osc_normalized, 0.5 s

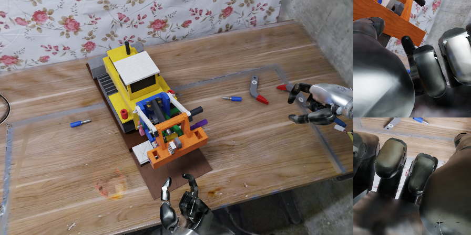R 417 -333 253, 42 61 -67, -90 39 -20, 33, tips 50 -132 244, 52 -176 243, 48 -134 149, 70 -130 139, 78 -143 115. L 356 1 161, 92 -2 38, 2 -100 -9, 29, tips -26 137 239, -26 174 239, -7 147 143, 14 148 139, 24 161 123. Camera 64 92 893, 54 -16 -83, -29 -96 0

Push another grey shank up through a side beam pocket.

[0.223, -0.246, -0.171, 0.088, 0.058, -0.194, 0.24, 0.000, 0.000, 0.000, 0.000, 0.000, 0.000, 0.000, 0.000, 0.000, 0.000, 0.000, 0.000, 0.000, 0.000, 0.000, -0.099, 0.050, 0.152, -0.170, -0.212, -0.068, 0.33, 0.000, 0.000, 0.000, 0.000, 0.000, 0.000, 0.000, 0.000, 0.000, 0.000, 0.000, 0.000, 0.000, 0.000, 0.000]
